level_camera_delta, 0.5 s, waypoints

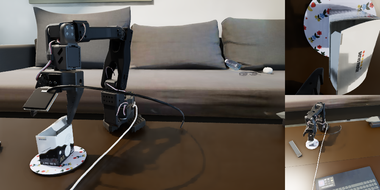R -154 136 368, -3 100 -5, -99 -2 16, 63. Camera 220, 0 25 97, 100 0 0

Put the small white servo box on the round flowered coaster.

R501479499498500501501
